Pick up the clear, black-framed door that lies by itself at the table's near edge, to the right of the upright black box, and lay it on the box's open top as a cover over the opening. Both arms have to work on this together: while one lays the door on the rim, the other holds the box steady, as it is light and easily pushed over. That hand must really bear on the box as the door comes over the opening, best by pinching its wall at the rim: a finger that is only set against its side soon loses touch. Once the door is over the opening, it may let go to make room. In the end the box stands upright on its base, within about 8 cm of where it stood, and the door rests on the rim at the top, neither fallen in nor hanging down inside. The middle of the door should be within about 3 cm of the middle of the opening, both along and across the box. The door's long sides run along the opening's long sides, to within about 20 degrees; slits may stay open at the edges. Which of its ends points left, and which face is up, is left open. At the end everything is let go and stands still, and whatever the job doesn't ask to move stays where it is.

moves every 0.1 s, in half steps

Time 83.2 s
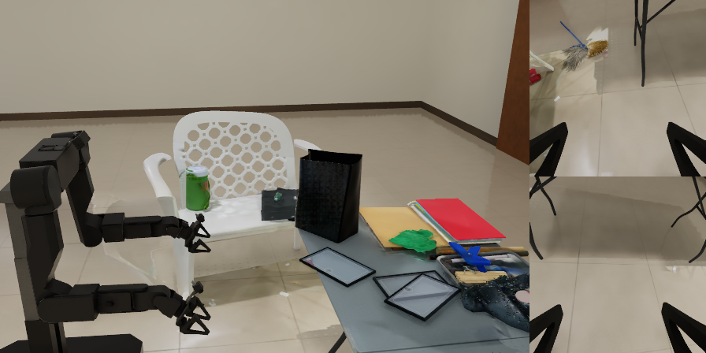C520 R457754598582557496507483402099e341728583 L444754737583554517511515402099e326729730

R498496502496498498500 L502488498500502500460
R499492510494494495500 L509468491500504500460
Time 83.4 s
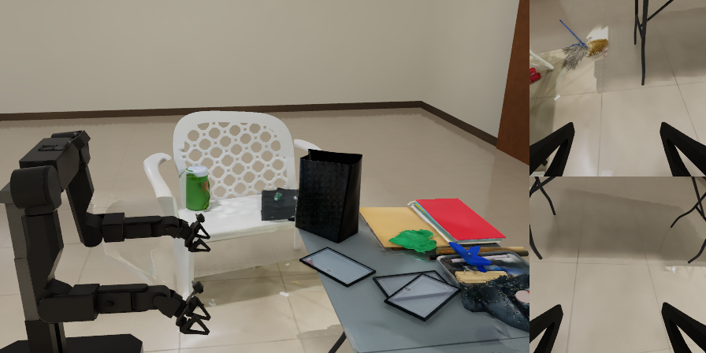C520 R457754598583556495507482402099e341728583 L443754737581556517511515402075e326729730

R492488515491488491500 L513440491502508500460
R484484516485484486500 L517412490502512496473
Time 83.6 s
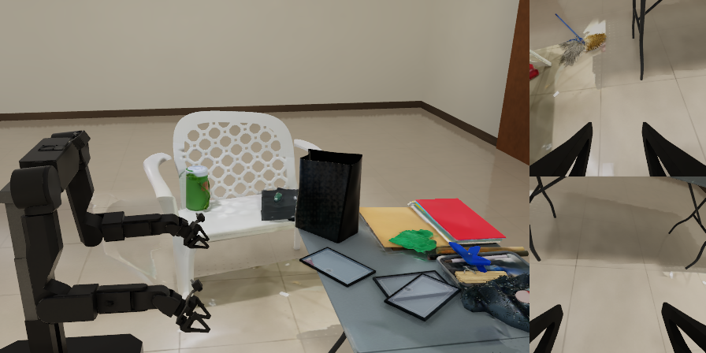C520 R457753599585552496509478403099e340728582 L442752736579559515508515401045e326728731

R483492512489488491500 L521418496503508492489
R484492516489488493500 L525410494503508490500
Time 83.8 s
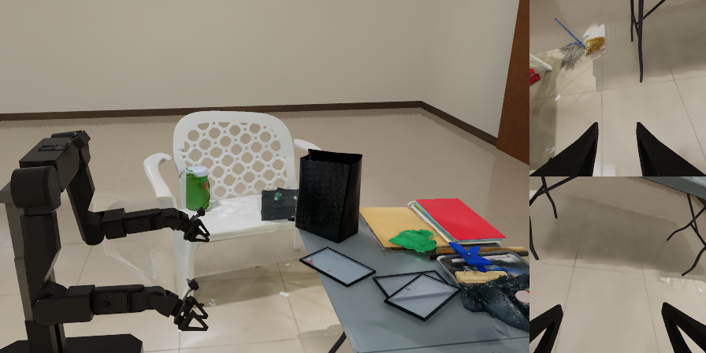C520 R455752599587550497512473404099e338727580 L443746736580559514506516401037e327728733

R486484521485486488500 L522408486502512496500
R482482522485484486500 L525394491505512494500
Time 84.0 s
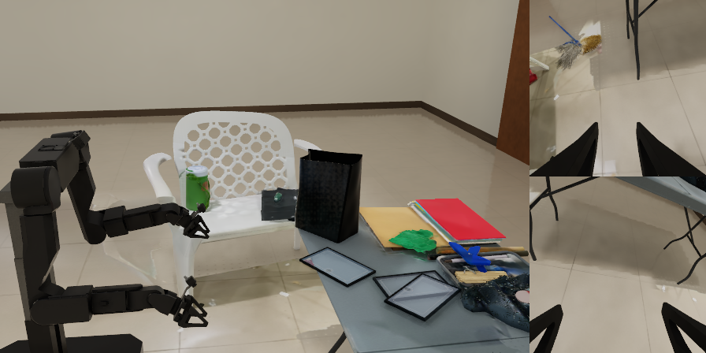C520 R455750601589546498515467407099e337727579 L443741736578561512502516401037e329727735

R480486520485484488500 L529386489505514492500
R480484520483482488500 L526390485503514492500
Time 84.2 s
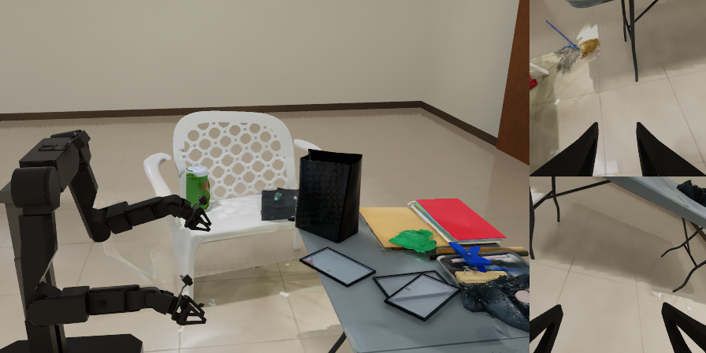C520 R453749602591542500518461410099e336727577 L445732735579561509498517401037e333726737

R482482522483482486500 L522394486503512492500
R482484522483484486500 L520396484503514494500
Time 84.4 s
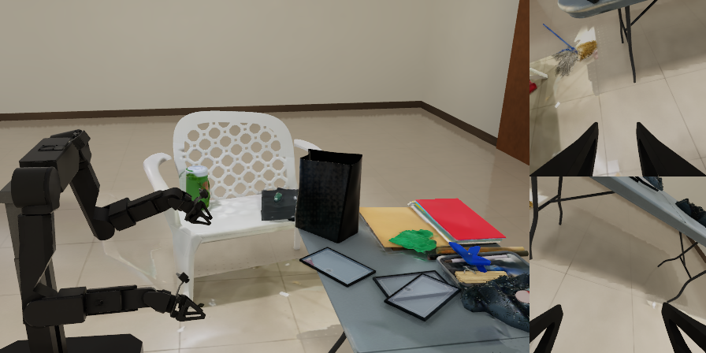C520 R452747603592538502520456412099e335726575 L446727734578562507496516401037e335725739

R479486524485484488500 L522394486505514494500
R480486522485482488500 L521394488505512494500
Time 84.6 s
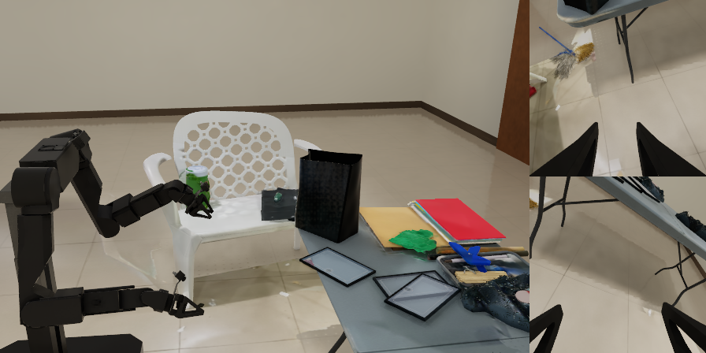C520 R450746606594533506523449417099e333725573 L447718734577563504491517402037e340722742

R482484520483482486500 L520396484505514494500
R480484520483484486500 L518398484505514494500
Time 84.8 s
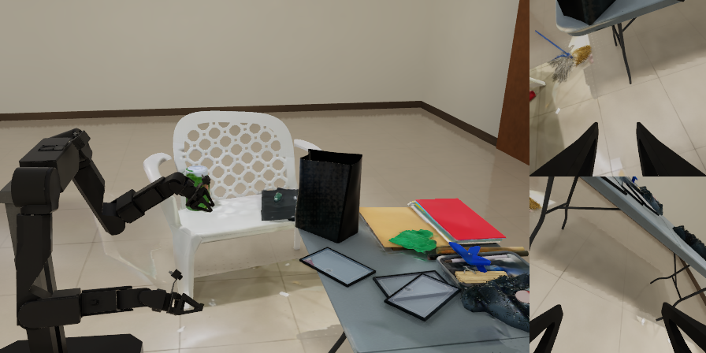C520 R449744607595529509525442422099e332724571 L449710732577564501487517402037e345720744

R480486522485484488500 L517398488505512494500
R480486522485484488500 L516398486505512494500
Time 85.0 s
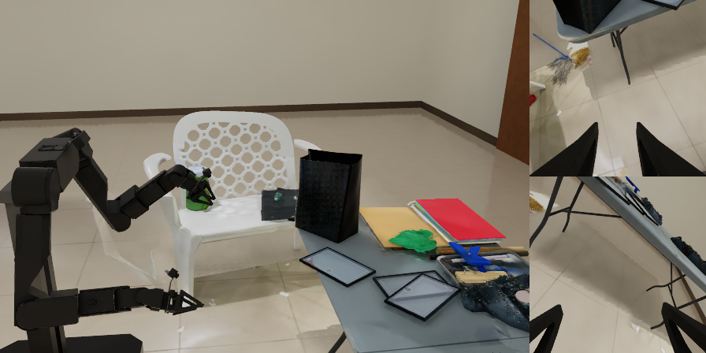C520 R448743608596526512526439425099e332724569 L449704732576565499484517403037e349718745

R480484520483484486500 L516400484504514496500e558450542
R480484522485482488500 L516400486504514496500e557442550
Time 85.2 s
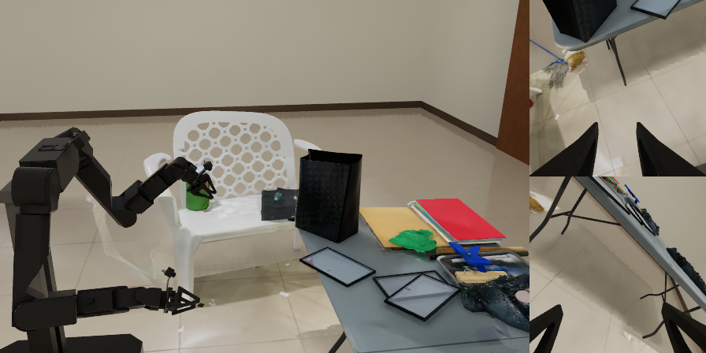C520 R446741610596521516526431432099e331723567 L451695730575566495479517404037e356713749

R479488524485482488500 L513402493508512497500
R480484520483484486500 L511402487505514494500
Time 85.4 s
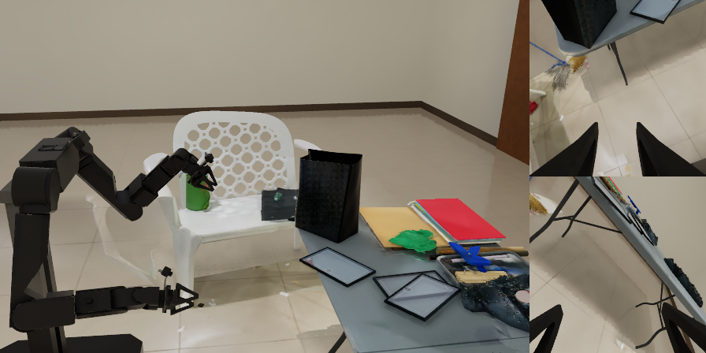C520 R445739611596517520526426438099e331721565 L452687731574567493475518405037e361708753

R478488522485484488500 L512406481504514496500e549424555
R478488522485482488500 L513408487506512499500e541394587
